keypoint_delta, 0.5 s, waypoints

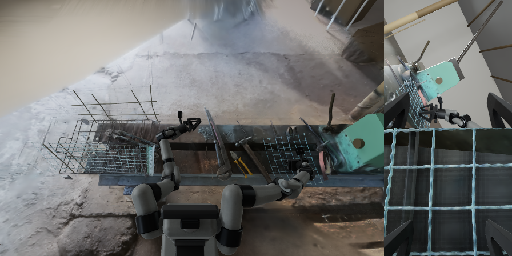R 661 1209 528, -5 80 60, 100 0 8, 68. L 57 1020 716, 90 -28 34, -11 -89 -44, 73. Camera 1231, 1 84 54, 100 -1 0

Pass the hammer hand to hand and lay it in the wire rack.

R500500500495500500504500500 L502496501498492495502499501
